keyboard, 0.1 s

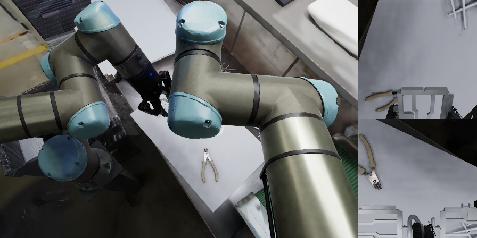R 37 523 241, 0 100 0, -91 0 41, 4. L -28 550 269, 46 86 -21, 42 0 91, 46. Camera 760, 1 92 39, 100 -1 0

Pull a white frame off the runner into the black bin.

R> x4 L> a4 w2 x40
